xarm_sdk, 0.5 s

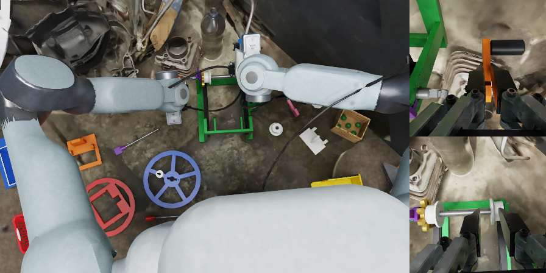R 528 -100 240, 47 -1 -88, -3 -100 0, 21. L 523 111 123, 42 -1 -91, -1 100 -2, 8. Camera 104 48 1194, 22 -2 -98, -9 -100 0
right.set_servo_cartesian([528.3, -99.6, 240.1, -179.7, -28.2, -1.6])
right.set_gripper_position(179)
left.set_servo_cartesian([522.9, 110.6, 122.6, -178.8, 24.7, -179.0])
left.set_gripper_position(65)

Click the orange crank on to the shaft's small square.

right.set_servo_cartesian([528.3, -99.3, 240.2, -179.7, -28.2, -1.6])
right.set_gripper_position(186)
left.set_servo_cartesian([527.4, 99.5, 125.0, -179.6, 25.5, -181.1])
left.set_gripper_position(0)
